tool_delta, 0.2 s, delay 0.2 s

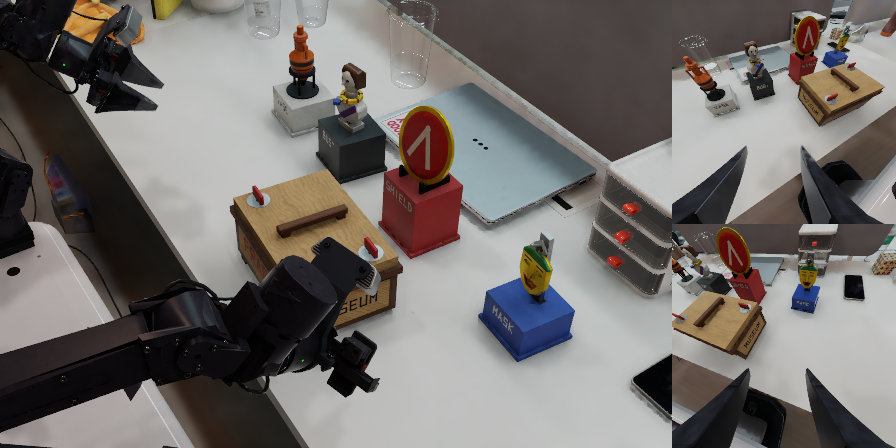R 7 694 619, 48 59 65, 75 11 -65, 59. L -272 691 1080, 85 53 4, 5 0 -100, 59. Camera 890, 0 66 75, 100 0 0

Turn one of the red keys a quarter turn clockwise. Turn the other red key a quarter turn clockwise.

R499510490509507479501 L502500500500501501501
